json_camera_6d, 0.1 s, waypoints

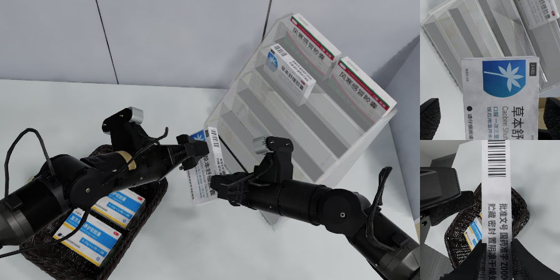R 20 73 669, -74 -10 67, 66 7 75, 20. L -47 27 676, 60 -12 79, 74 -28 -61, 89. Camera 897, 4 -50 -86
{"right": {"position": [0.020, 0.073, 0.669], "rotation": [0.125, -0.992, -0.017, 0.663, 0.071, 0.745], "gripper": 0.020}, "left": {"position": [-0.047, 0.027, 0.676], "rotation": [-0.294, -0.953, 0.075, 0.742, -0.278, -0.610], "gripper": 0.089}}

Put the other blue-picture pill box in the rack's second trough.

{"right": {"position": [0.031, 0.058, 0.667], "rotation": [0.006, -0.994, -0.110, 0.709, -0.074, 0.701], "gripper": 0.018}, "left": {"position": [-0.073, 0.021, 0.689], "rotation": [-0.304, -0.948, 0.093, 0.746, -0.297, -0.596], "gripper": 0.089}}
